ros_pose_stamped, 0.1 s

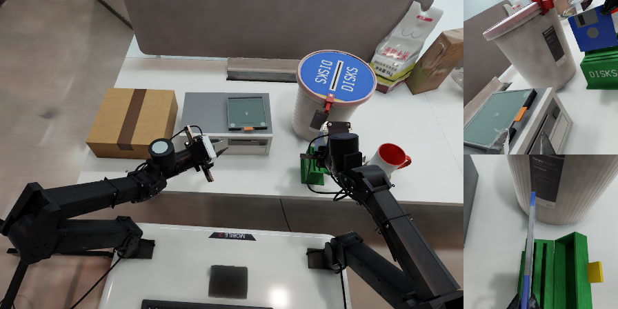R 274 -259 199, 78 -1 -63, -2 -100 -1, 3. L 261 42 211, 56 -82 -10, -75 -45 -48, 23. Camera -186 -9 864, 54 3 -84, 6 -100 1
right_pose: {position: {x: 0.2735, y: -0.2594, z: 0.1990}, orientation: {x: -0.903, y: 0.009, z: -0.430, w: 0.000}}
right_gripper: {position: 0.0033}
left_pose: {position: {x: 0.2613, y: 0.0415, z: 0.2113}, orientation: {x: 0.548, y: -0.500, z: 0.652, w: 0.157}}
left_gripper: {position: 0.0235}

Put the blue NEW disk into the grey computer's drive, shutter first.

right_pose: {position: {x: 0.2588, y: -0.2487, z: 0.2190}, orientation: {x: -0.921, y: 0.038, z: -0.387, w: 0.021}}
right_gripper: {position: 0.0000}
left_pose: {position: {x: 0.2613, y: 0.0415, z: 0.2113}, orientation: {x: 0.548, y: -0.500, z: 0.651, w: 0.158}}
left_gripper: {position: 0.0240}
